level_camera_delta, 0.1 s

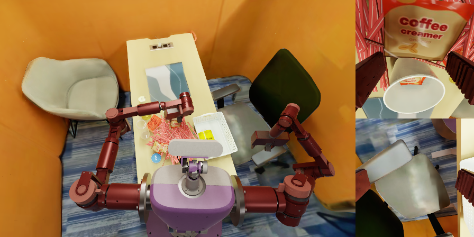R 470 1059 389, 2 100 -2, -100 3 5, 92. L -15 1110 593, -16 98 8, -95 -13 -29, 65. Camera 1225, 0 88 47, 100 0 0

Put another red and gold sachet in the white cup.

R500500500500500500500 L501518497501501501480
